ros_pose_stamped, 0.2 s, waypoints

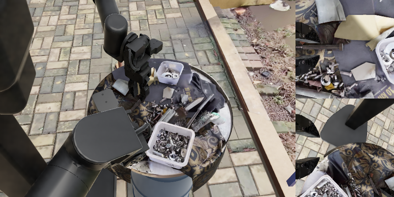R 267 -178 180, -15 31 -94, 91 42 -1, 45. L 335 151 60, 0 0 -100, 78 -63 0, 27. Camera 327 -510 824, 4 64 -77, 100 -6 0
right_pose: {position: {x: 0.2675, y: -0.1778, z: 0.1797}, orientation: {x: -0.531, y: -0.830, z: -0.089, w: 0.148}}
right_gripper: {position: 0.0451}
left_pose: {position: {x: 0.3351, y: 0.1506, z: 0.0596}, orientation: {x: -0.902, y: -0.431, z: -0.002, w: 0.000}}
left_gripper: {position: 0.0271}

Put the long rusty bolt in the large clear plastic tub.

right_pose: {position: {x: 0.2674, y: -0.1778, z: 0.1798}, orientation: {x: -0.530, y: -0.830, z: -0.089, w: 0.148}}
right_gripper: {position: 0.0450}
left_pose: {position: {x: 0.3331, y: 0.1538, z: 0.0494}, orientation: {x: -0.902, y: -0.432, z: 0.000, w: 0.001}}
left_gripper: {position: 0.0279}
